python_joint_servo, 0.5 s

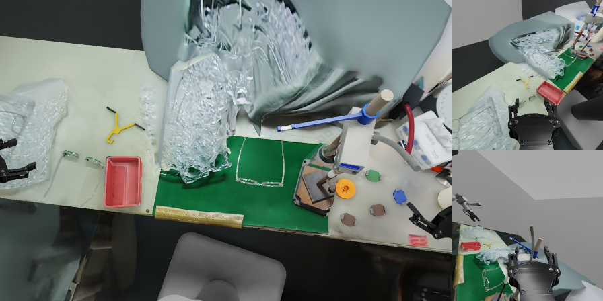R joints -6 40 28 -99 50 -9 71, 389 -296 410, 46 84 28, 74 -54 40, 70. L joints 77 48 -85 -97 -47 20 -71, 255 539 264, 71 -38 -59, -48 -88 0, 70. Camera 195 28 1003, 27 8 -96, 30 -96 0
right.servo_j([-0.106, 0.699, 0.485, -1.734, 0.877, -0.159, 1.245])
right.gripper.move(0.070)
left.servo_j([1.342, 0.837, -1.478, -1.696, -0.825, 0.357, -1.244])
left.gripper.move(0.070)

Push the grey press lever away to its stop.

right.servo_j([-0.110, 0.745, 0.460, -1.722, 0.921, -0.190, 1.229])
